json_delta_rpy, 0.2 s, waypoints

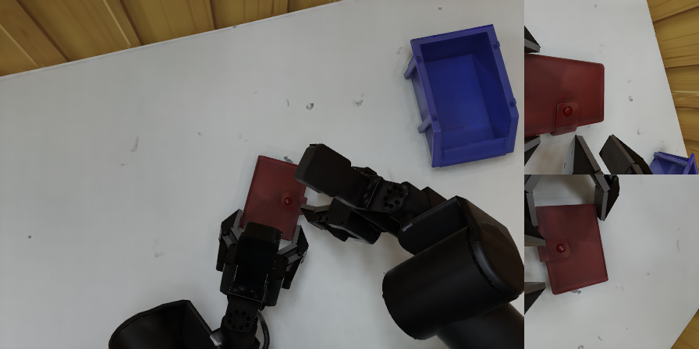R 315 -156 74, 33 39 -86, 77 -64 1, 35. L 299 -80 32, 67 -37 -64, -47 -88 0, 78. Camera 203 -48 954, 18 -4 -98, -23 -97 0

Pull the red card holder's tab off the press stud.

{"right": {"position": {"x": 0.9, "y": 6.7, "z": -6.5}, "rotation": {"roll": -0.9, "pitch": 0.5, "yaw": 1.0}, "grip": 0.32}, "left": {"position": {"x": 0.4, "y": -4.7, "z": -3.7}, "rotation": {"roll": 0.4, "pitch": -0.1, "yaw": -1.9}, "grip": 0.62}}
